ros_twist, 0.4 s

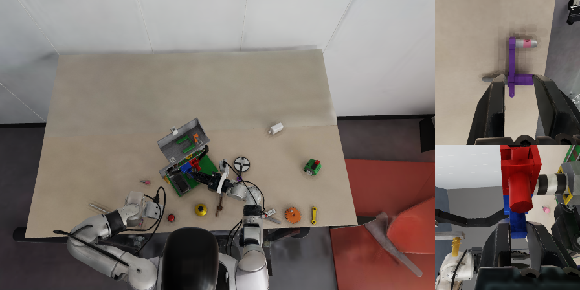R 321 46 89, 28 96 -1, -4 0 -100, 14. L 170 243 53, -14 21 -97, -99 3 15, 24. Camera 26 -43 1092, 38 1 -92, 4 -100 1

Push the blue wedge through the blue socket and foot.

right_twist: {linear: {x: 0.004, y: -0.001, z: 0.004}, angular: {x: 0.00, y: -0.03, z: -0.01}}
right_gripper: {position: 0.029}
left_twist: {linear: {x: 0.000, y: 0.000, z: 0.000}, angular: {x: 0.00, y: 0.00, z: 0.00}}
left_gripper: {position: 0.025}
